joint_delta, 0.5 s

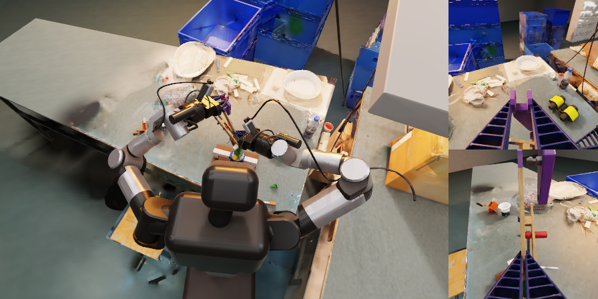R joints -126 -83 119 -130 -175 -11 -154, 445 -35 286, 59 72 -37, 77 -63 -1, 6. L joints -67 56 -22 -114 57 58 60, 533 26 411, 74 -61 -27, -63 -78 4, 28. Camera -172 -22 1221, 49 3 -87, 8 -100 1

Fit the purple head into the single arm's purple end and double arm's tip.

R500500500500500500500494 L515516513478508499495472
